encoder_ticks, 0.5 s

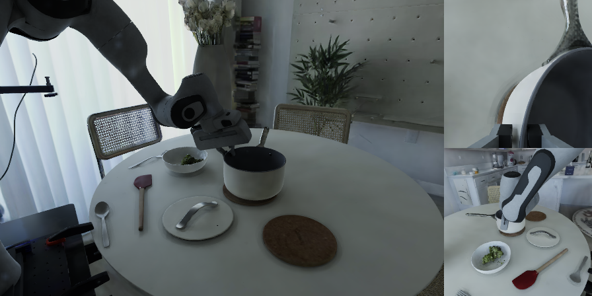R joints 36 41 -27 -111 15 166 16, 675 86 115, 35 -14 -93, 48 -82 30, 12. Camera 189 -600 484, 51 77 -38, 83 -56 -1
2455,2512,1738,788,2223,3933,2225,12

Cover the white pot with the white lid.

2461,2534,1737,783,2232,3944,2227,53
